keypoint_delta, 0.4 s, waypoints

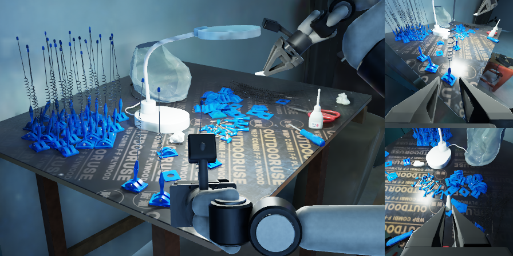R 203 354 1206, -70 71 1, 0 0 100, 14. L 9 416 676, -5 35 94, 100 -1 6, 41. Camera 486, 0 40 92, 100 1 0

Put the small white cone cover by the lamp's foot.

R400575394495489485489490474 L500500500504500500495500500
